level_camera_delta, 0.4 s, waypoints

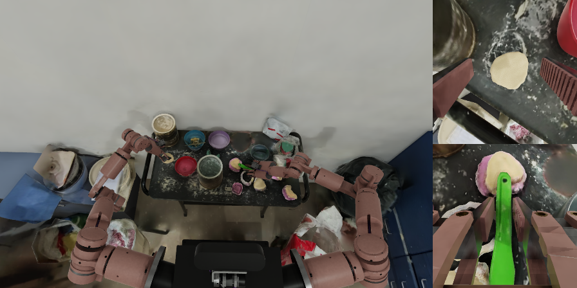R 137 1278 581, -50 76 42, 45 -19 87, 22. L -289 1252 661, 30 93 23, 51 5 -86, 74. Camera 1317, -2 87 49, 100 2 0

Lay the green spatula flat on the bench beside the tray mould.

R500459500501501500491 L499502498500499500501
